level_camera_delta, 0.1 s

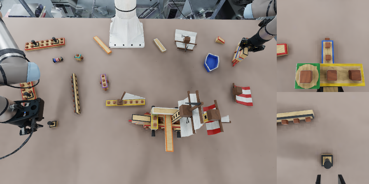R -430 613 119, 0 100 -1, 20 0 -98, 35. L 753 630 621, 16 96 24, 85 -1 -52, 32. Camera 704, 4 91 42, 100 -5 0

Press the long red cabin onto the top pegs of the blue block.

R500500500500500500501 L500500500500500500468
